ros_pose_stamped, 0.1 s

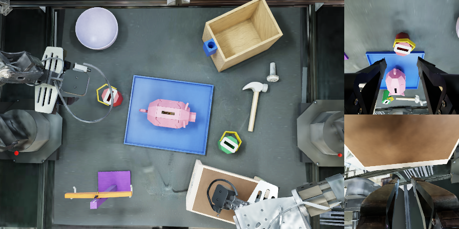R -205 -240 157, -19 -46 -87, 93 -37 -1, 17. L 113 264 182, -4 -26 -96, 99 -14 0, 47. Camera 0 -8 853, 7 3 -100, 1 -100 -3
right_pose: {position: {x: -0.2054, y: -0.2402, z: 0.1569}, orientation: {x: 0.798, y: 0.545, z: -0.213, w: 0.141}}
right_gripper: {position: 0.0170}
left_pose: {position: {x: 0.1130, y: 0.2640, z: 0.1824}, orientation: {x: 0.748, y: 0.650, z: -0.102, w: 0.087}}
left_gripper: {position: 0.0465}

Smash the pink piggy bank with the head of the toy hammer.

right_pose: {position: {x: -0.2043, y: -0.2402, z: 0.1535}, orientation: {x: 0.798, y: 0.545, z: -0.213, w: 0.142}}
right_gripper: {position: 0.0161}
left_pose: {position: {x: 0.1131, y: 0.2642, z: 0.1823}, orientation: {x: 0.748, y: 0.650, z: -0.102, w: 0.087}}
left_gripper: {position: 0.0454}
